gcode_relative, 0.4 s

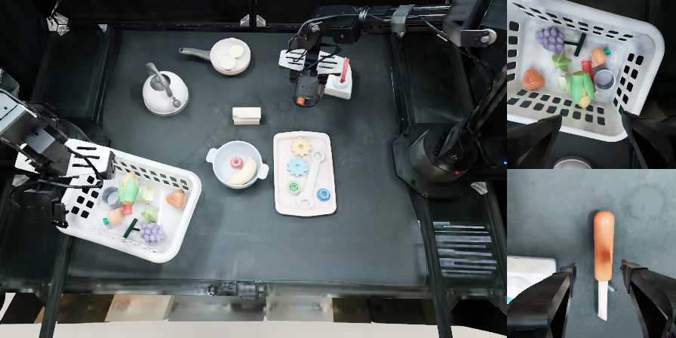R 195 -148 51, -2 -3 -100, 18 98 -3, 38. L -113 302 187, 0 0 -100, 3 100 0, 62. Camera -318 -13 784, 35 0 -94, 2 -100 0

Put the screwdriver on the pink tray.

T1 G91 G1 X0.7 Y0.8 Z-1.9 A0.3 B0.2 C-0.3 S37.6
T2 G91 G1 X0.0 Y0.0 Z0.0 A0.0 B0.0 C0.0 S62.7
